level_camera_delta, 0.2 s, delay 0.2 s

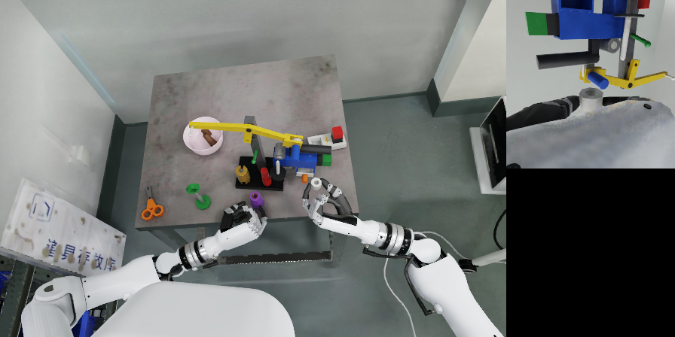R 27 735 339, -38 -4 92, -92 -3 -38, 21, tips -39 129 188, -45 169 207, -50 121 152, -70 125 143, -91 130 136. L -138 878 348, 37 25 89, 93 -15 -35, 40, tips 21 91 202, 22 167 214, 33 118 159, 55 122 155, 77 127 151. Camera 908, -13 88 46, 99 15 0

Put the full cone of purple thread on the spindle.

R500500500500500500479t500500500i500500500r500500500 L503502502500501500506t500500500i500500500
